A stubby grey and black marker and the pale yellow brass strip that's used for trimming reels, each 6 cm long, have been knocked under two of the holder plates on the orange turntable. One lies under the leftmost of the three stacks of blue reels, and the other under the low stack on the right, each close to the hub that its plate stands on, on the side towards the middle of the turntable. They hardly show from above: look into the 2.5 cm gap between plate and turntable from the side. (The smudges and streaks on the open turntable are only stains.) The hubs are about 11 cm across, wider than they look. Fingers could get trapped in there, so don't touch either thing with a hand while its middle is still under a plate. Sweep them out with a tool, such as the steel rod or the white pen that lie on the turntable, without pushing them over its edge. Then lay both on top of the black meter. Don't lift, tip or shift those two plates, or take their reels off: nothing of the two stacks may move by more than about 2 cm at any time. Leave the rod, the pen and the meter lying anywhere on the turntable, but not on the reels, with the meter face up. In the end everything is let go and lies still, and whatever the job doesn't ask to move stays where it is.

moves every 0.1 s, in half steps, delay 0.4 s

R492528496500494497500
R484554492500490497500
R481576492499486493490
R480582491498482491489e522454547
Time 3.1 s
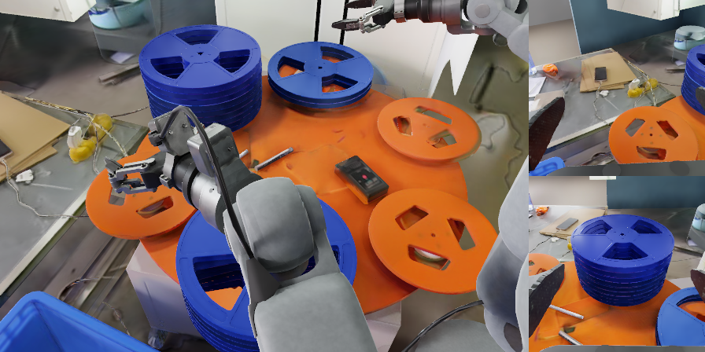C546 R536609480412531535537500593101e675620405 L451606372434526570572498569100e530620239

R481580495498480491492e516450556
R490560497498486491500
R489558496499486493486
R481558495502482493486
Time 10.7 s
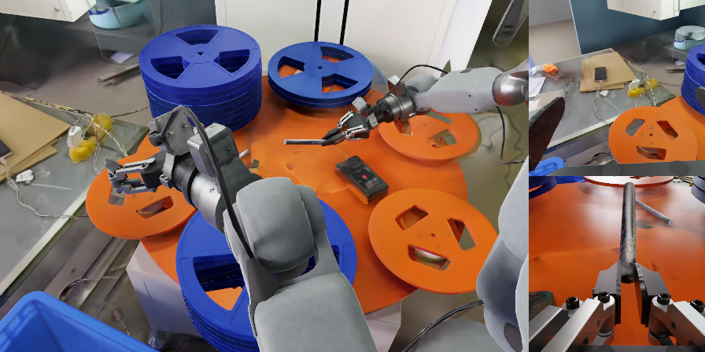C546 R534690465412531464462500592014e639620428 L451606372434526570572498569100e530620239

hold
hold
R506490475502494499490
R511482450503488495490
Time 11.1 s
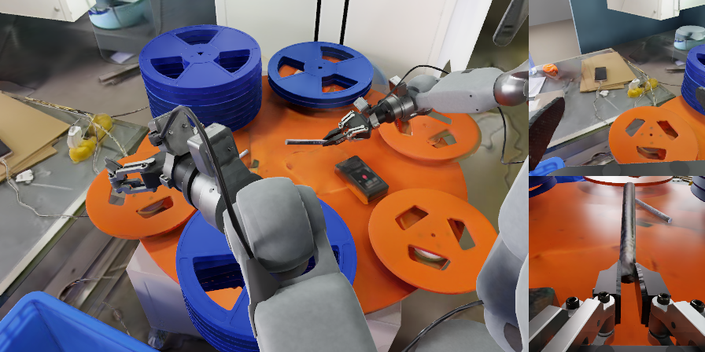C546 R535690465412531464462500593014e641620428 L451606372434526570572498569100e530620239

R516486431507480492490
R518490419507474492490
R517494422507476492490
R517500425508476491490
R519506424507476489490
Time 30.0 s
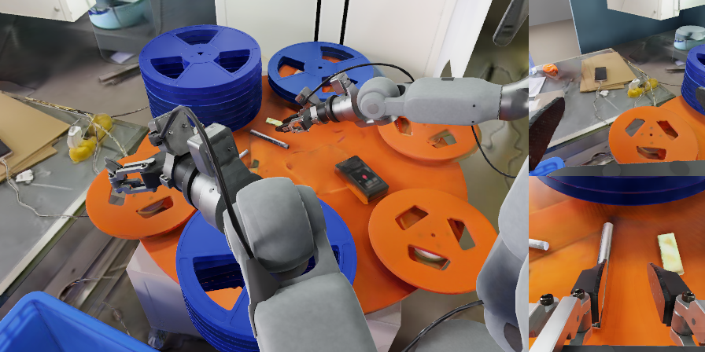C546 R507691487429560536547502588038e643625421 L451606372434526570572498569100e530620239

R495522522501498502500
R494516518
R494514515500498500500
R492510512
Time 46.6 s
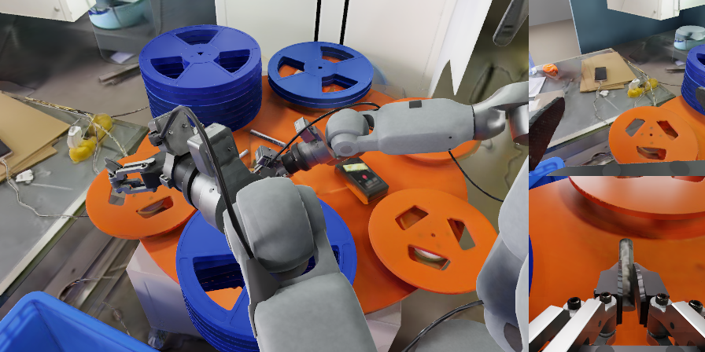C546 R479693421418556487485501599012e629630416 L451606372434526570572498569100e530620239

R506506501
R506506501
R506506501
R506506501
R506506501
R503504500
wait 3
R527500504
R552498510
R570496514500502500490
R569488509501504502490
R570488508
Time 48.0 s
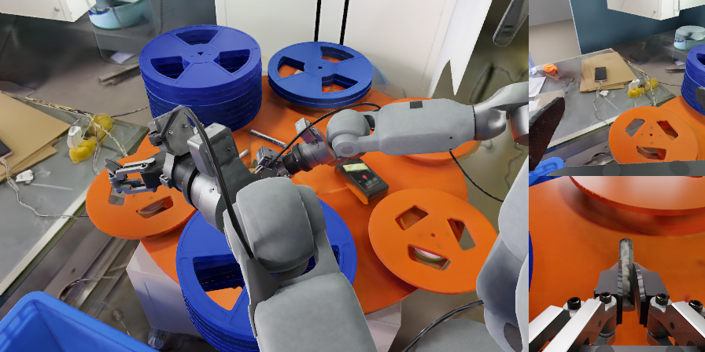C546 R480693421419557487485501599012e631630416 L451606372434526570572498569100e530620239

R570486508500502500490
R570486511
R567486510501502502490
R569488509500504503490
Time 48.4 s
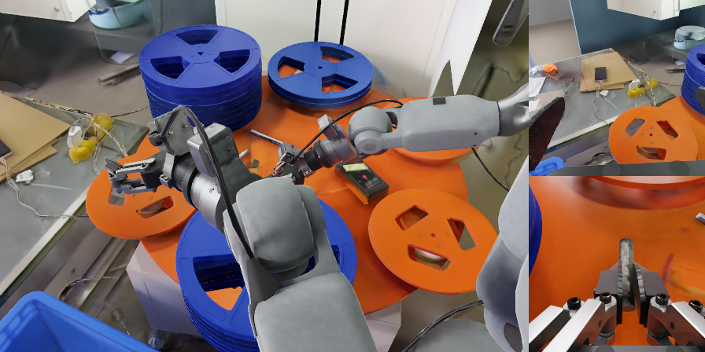C546 R493693425419557489487501599012e643628417 L451606372434526570572498569100e530620239

R570488508
R570488511500502500490
R570488514500504500490
R570490511
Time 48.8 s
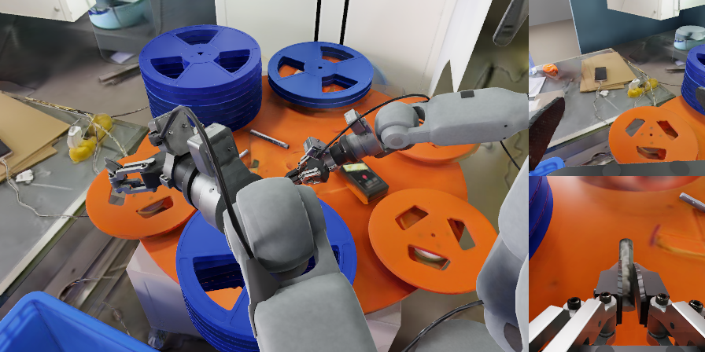C546 R507691427418557491489501599013e656623418 L451606372434526570572498569100e530620239

R570492508500502500490
R572492510502502499490e555462492
R572494510500504500490e554460490
R572496510
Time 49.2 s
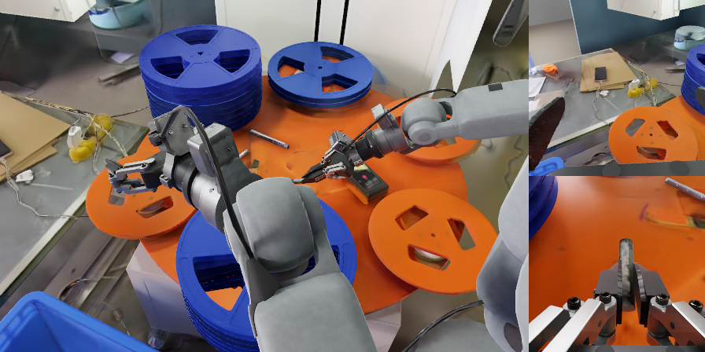C546 R521689430418557492492501600013e668615418 L451606372434526570572498569100e530620239

R573500511500502500490
R572502514502504499490
R570506511
R542504505
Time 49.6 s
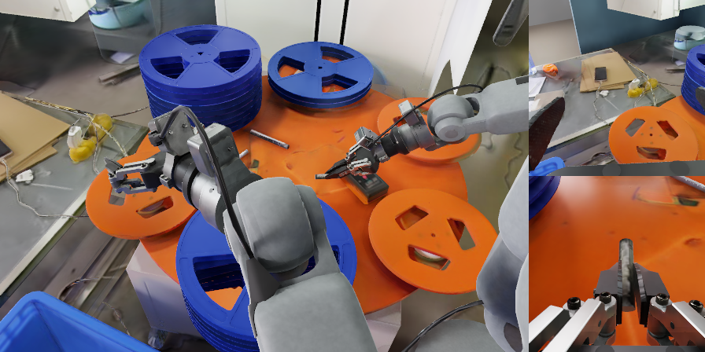C546 R536688433418557494494501600013e679607418 L451606372434526570572498569100e530620239

R534510504
R535514505
R539522507500502500490
R532516505
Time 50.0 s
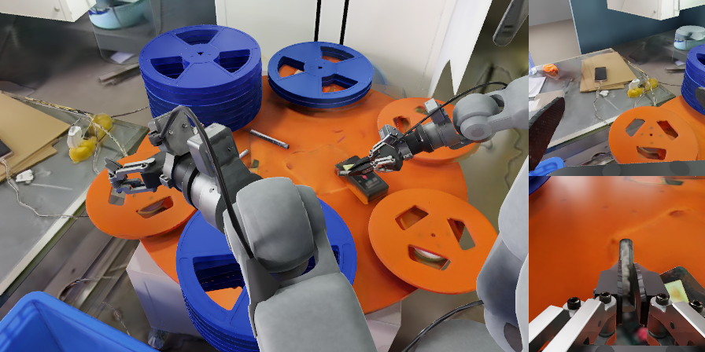C546 R549688436418557496496501600013e686598418 L451606372434526570572498569100e530620239

R527512504
R519510505
R517508505
R512504503
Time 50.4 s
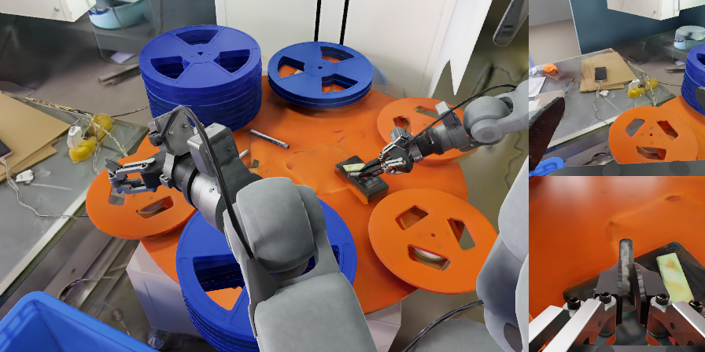C546 R555691437418557497496501600013e688595418 L451606372434526570572498569100e530620239

R507508502
R502512499
R499516498
R494508499
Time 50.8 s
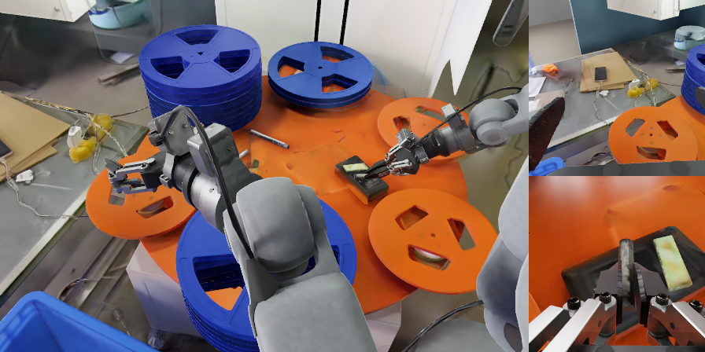C546 R559692437418557497497501600013e689594417 L451606372434526570572498569100e530620239

R498506501
R502504499
R502504499
R502506499
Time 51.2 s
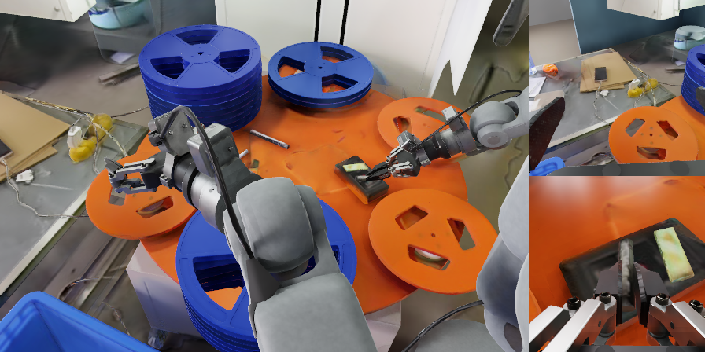C546 R560694438418556497497501600013e689595417 L451606372434526570572498569100e530620239

R502504499
R502504499
R502504499
R502504499
R502504499
R502504499
R502502499500502500517
R502498499500502500517
R505472496499500498517
R506444498500498500508
R518424501501498502517
R535422495500500503515
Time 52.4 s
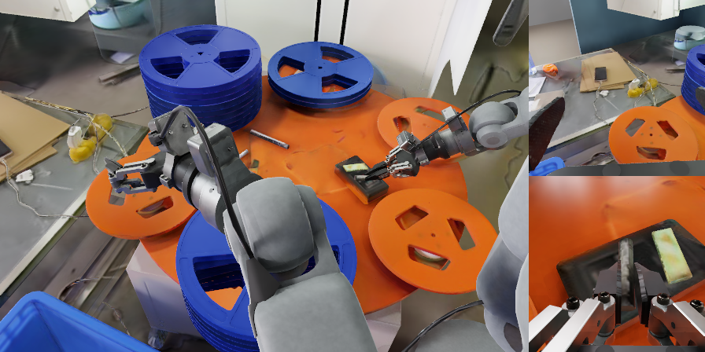C546 R560694438418557498497500600019e689594417 L451606372434526570572498569100e530620239

R542422492500498500524
R545424489500498500517
R524452489500496500511e508436507
R510486487e506484495
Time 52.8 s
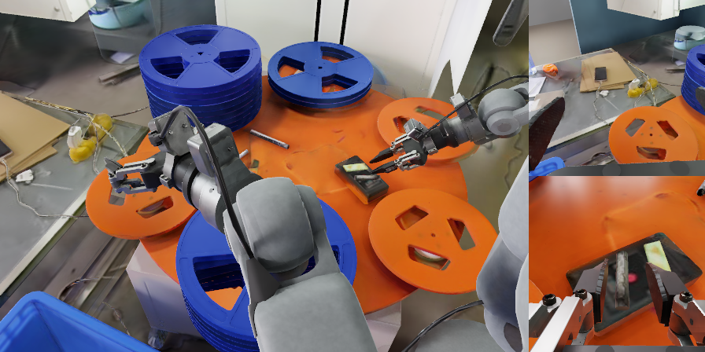C546 R563684439418557498498501600038e692583421 L451606372434526570572498569100e530620239

R499496496
R498496497
R498496497
R498496497
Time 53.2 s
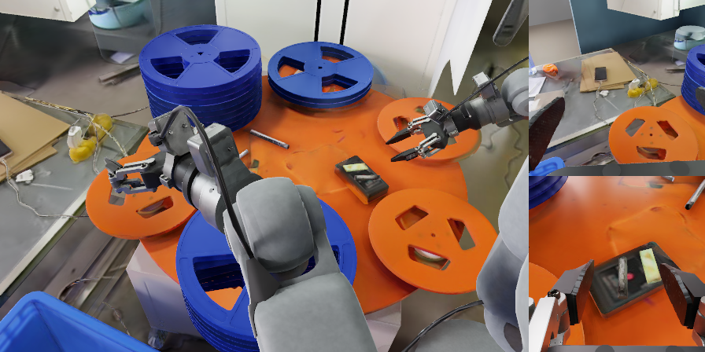C546 R570673438418557497497500600058e694566426 L451606372434526570572498569100e530620239

R499498498
R497498500
hold
R497496500
R496494501
R496496501
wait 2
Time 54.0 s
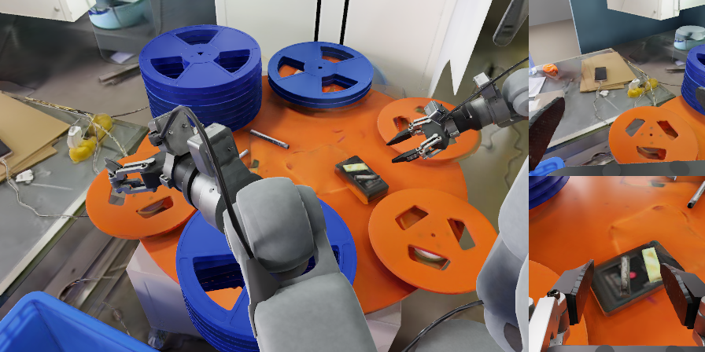C546 R570673437418557497497501600058e694566425 L451606372434526570572498569100e530620239

R497496502
R497496502
R497496502
R497496502
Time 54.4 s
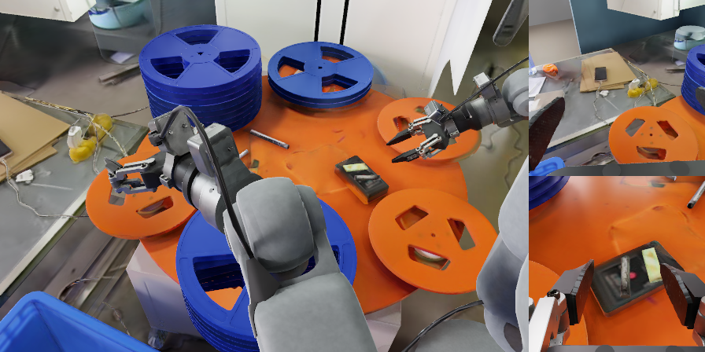C546 R570673437418557497497501600058e694565425 L451606372434526570572498569100e530620239

R497496502
R498496501
hold
hold
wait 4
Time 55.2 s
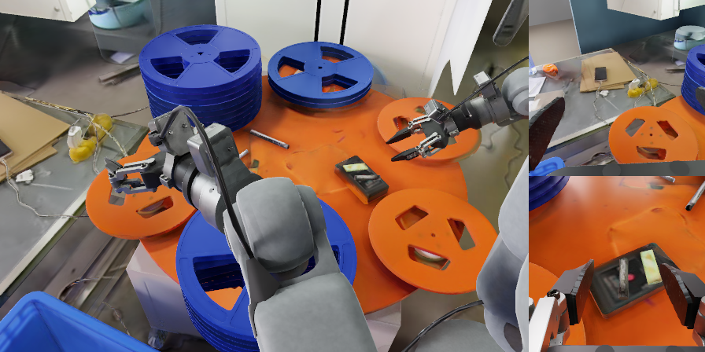C546 R570672438418557497497500600058e694565425 L451606372434526570572498569100e530620239

done
